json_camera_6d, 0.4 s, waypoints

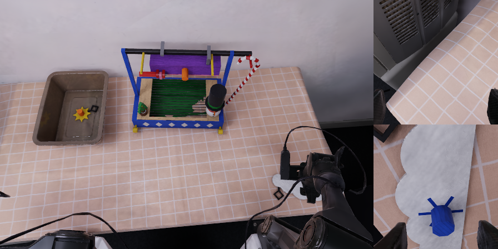R 391 190 793, 27 40 87, 18 -91 37, 51. L -566 180 549, -53 -8 84, 65 -67 35, 80. Camera 856, 2 -43 -90
{"right": {"position": [0.391, 0.190, 0.793], "rotation": [-0.946, -0.055, 0.318, 0.177, -0.913, 0.368], "gripper": 0.051}, "left": {"position": [-0.566, 0.180, 0.549], "rotation": [-0.537, -0.737, -0.410, 0.653, -0.671, 0.352], "gripper": 0.080}}

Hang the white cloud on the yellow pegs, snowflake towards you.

{"right": {"position": [0.407, 0.192, 0.788], "rotation": [-0.943, -0.022, 0.332, 0.172, -0.886, 0.430], "gripper": 0.050}, "left": {"position": [-0.566, 0.180, 0.549], "rotation": [-0.538, -0.737, -0.409, 0.654, -0.671, 0.350], "gripper": 0.080}}
